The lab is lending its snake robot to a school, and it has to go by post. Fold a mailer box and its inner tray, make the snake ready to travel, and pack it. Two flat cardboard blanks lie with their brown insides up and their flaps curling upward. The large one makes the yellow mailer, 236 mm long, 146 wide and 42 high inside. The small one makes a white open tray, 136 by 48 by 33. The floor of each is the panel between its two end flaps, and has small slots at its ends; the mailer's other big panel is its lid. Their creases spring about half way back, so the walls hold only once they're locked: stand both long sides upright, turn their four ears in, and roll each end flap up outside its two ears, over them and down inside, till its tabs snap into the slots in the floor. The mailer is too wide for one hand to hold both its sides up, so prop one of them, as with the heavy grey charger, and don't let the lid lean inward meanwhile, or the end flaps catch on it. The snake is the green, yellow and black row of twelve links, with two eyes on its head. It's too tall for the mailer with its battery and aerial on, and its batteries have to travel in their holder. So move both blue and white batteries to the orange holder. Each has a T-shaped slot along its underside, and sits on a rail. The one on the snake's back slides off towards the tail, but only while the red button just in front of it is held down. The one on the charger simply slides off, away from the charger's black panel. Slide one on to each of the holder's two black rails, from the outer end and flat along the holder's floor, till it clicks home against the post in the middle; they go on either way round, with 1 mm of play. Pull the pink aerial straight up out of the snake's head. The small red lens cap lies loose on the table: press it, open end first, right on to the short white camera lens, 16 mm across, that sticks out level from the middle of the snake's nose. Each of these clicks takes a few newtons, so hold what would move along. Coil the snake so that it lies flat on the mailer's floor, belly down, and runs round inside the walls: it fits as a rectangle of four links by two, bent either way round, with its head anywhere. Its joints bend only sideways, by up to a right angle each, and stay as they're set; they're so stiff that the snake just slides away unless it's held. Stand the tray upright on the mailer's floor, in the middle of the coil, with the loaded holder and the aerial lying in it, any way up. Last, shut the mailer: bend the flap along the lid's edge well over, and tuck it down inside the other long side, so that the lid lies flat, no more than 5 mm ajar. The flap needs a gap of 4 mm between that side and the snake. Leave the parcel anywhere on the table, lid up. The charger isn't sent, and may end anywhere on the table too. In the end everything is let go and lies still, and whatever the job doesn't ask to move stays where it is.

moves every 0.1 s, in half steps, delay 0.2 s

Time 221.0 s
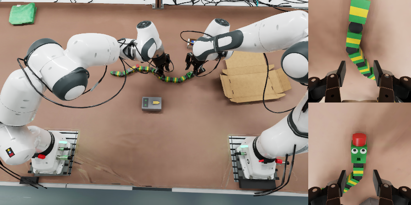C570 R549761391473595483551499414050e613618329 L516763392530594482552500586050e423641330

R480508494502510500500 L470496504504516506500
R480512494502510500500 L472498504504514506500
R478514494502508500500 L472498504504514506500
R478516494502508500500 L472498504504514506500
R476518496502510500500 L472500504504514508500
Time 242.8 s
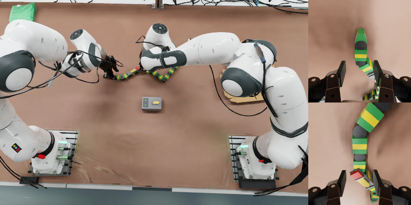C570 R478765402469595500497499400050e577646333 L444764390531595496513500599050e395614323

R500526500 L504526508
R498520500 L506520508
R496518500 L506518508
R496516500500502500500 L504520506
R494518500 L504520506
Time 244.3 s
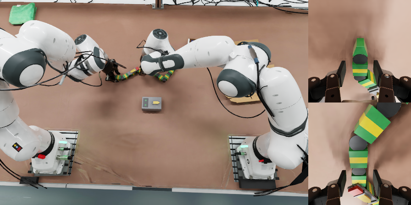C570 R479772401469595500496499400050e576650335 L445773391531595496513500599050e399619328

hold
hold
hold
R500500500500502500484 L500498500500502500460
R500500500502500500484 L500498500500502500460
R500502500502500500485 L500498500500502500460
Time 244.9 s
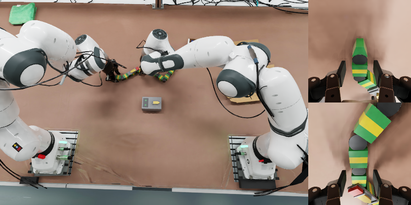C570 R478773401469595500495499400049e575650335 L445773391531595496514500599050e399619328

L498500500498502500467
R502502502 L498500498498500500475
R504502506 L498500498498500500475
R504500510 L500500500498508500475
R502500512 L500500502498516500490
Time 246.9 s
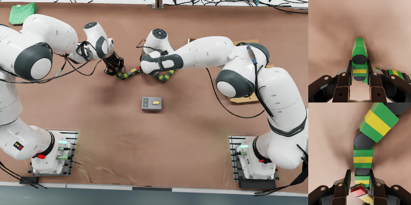C570 R478773403469595501494500400034e575651335 L447773395522595477574499567025e400624335

L504500498500530502490
L502500498500522502490
L500500496500514502490
R500498492 L498500494500510504490
R500498486 L498500494500506504490
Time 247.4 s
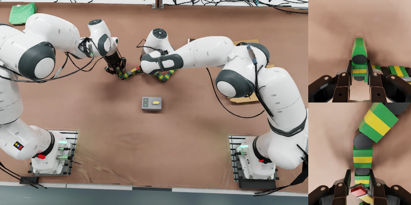C570 R479773403469595501494500400034e575651335 L448773396519595474583499556025e400626336

R500500486 L498500494498506504490
R500500486 L498500494498506504490
R500500488 L498502496
R502500488 L498502496
R502500488 L498502496
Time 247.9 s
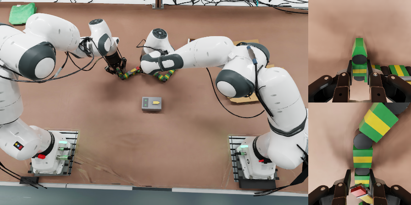C570 R478773403469595501495500400034e575651335 L448773396517595474585499553025e401626337

R502500488 L498502496
R502498490
R502498492
R504496496
R504494498
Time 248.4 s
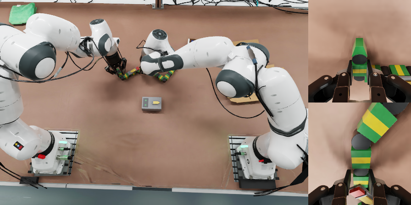C570 R478774402469595501495500400034e575651335 L448773395517595473585500552025e401626337

R502494498
R502496500
hold
hold
hold
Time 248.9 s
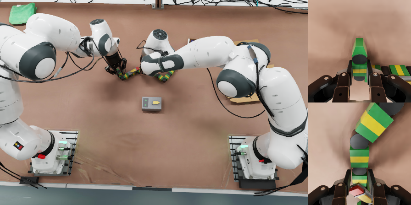C570 R478773402469595501495500400034e576650335 L448773395516595473585500552025e401626337

hold
R500478502500500500516 L498500502500498500525
R500456502500500500516 L498500502502498500525
R502448500500502500515 L498500502502500500525
R508448496498504500500 L500500502502500498519
R528462490498518502500 L502474502502502498505
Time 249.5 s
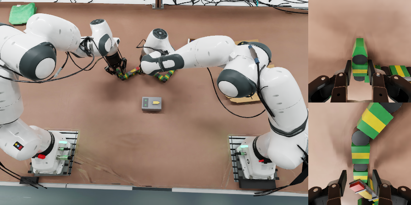C570 R478769403468595502495501400050e576648334 L448773395516595473585501553044e401626336

R546474484498534504500 L502448502
R560480482500546508500 L506436504502494498500
R568482478500550510500 L510428502502486498500
R570484476502552512500 L514436500502472500500
R570486474502554512500 L518448496502462500500
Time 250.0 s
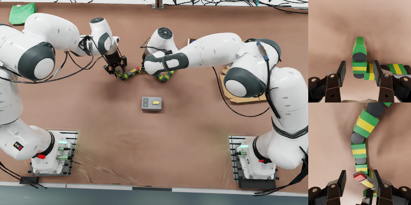C570 R484764402465593509479502402050e579640331 L448769396517595474583501556050e400625335

R568490474502554512500 L520464492500454500500
R566492474502554512500 L522474490502450498500
R562498478502552512500 L524480492502446498500
R558504482502550512500 L524482494504446498500
R540504488500536508500 L524480494504444498500
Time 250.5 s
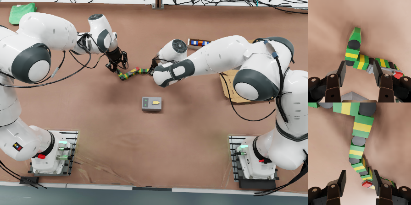C570 R496763398463590523449501414050e582632325 L452764398520596479565504576050e400622332

R522500492500524504500 L524478494504444496500
R508494498498514504500 L522478494504444496500
R500490502498510504500 L520478494504444496500
R498490502498508502500e488498482 L520478496504444498500
R498492502498508502500e488498480 L520478496504446498500
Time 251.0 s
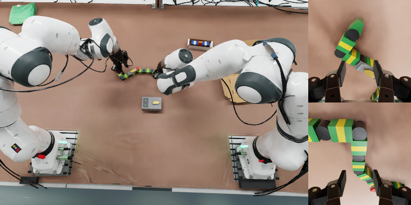C570 R501765396464589529439501421050e582631323 L457765398524596487537504593050e402621330

R494492500 L520476496502446498500
R490496500 L520476496502446498500
R494500502 L518478496504444496500
R498504506 L518478496504444496500
R500504506 L516480494504444498500
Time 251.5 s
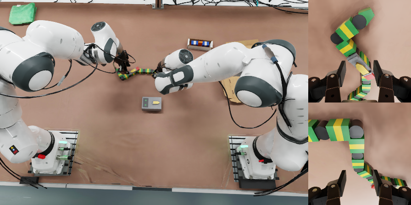C570 R501763396464588530436499423050e580630321 L462764400524597496504503600050e404621326

R498504504 L514482494502444498500
R496504502 L514484496502446498500
R498504500 L514486498502448498500
R498504500 L506488498504462498500
R498504500 L502498500504470498500
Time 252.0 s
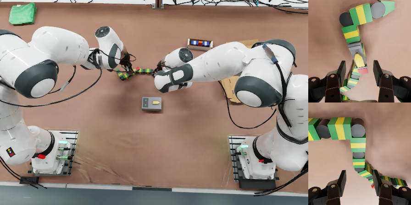C570 R501763397464589529436499423050e580630320 L467763400523597506466502594050e408621322

R498504500 L498506502504476500500
R498504500 L498512502502476500500
R498504502 L498514504502478500500
R498504502 L500510504504486500500
L500506506504492498500
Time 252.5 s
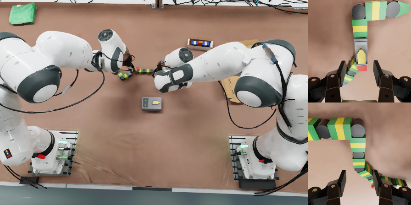C570 R501763396464589529436499423050e580630321 L468763399521597510451502587050e411621320

L498502506504496498500
L498500506
L498498506
L498498506
L498500504
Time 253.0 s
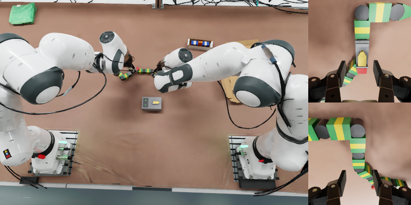C570 R501764397464589529436499423050e580630321 L468764400520597511449501586050e412622320

hold
hold
hold
L500500496
L500498496
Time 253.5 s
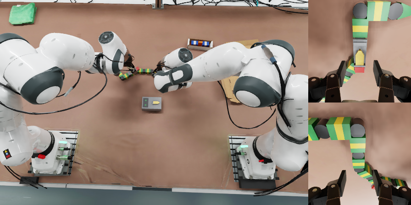C570 R501764397464589529436499423050e580630321 L468764400521597512447501585050e412622320

L500498496
L500498496
L500498496
hold
hold
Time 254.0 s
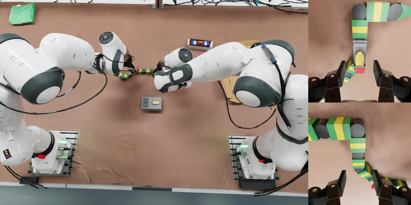C570 R501764397464589529436499423050e580631321 L468764400521597512448500585050e412622320

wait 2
R502514500 L500510500
R502526498 L500522500
R502534498 L500530500
R500530500 L498530504
R498526502 L498532508
R496522506 L498530512
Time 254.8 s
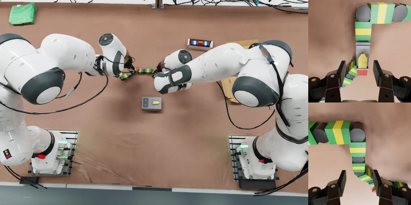C570 R501766396465589530436500423050e579632321 L468766399522597512448501585050e412623320

R496520506 L500528512
R496520506 L502528514
R496520506 L504528514
R496520506 L504528516
R494514506 L506524516
